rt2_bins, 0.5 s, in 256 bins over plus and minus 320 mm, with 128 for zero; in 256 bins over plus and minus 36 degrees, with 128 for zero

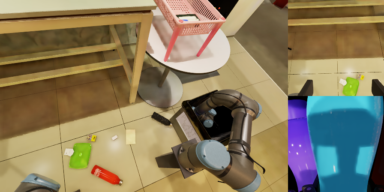R 184 -808 75, -12 34 -93, -3 -94 -34, 63. L 371 439 1053, 48 0 -88, -2 -100 -1, 88. Camera 86 -14 1394, 40 -29 -87, -34 -93 15

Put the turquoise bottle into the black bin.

0 128 128 126 128 128 128 156 128 128 128 128 128 128 0
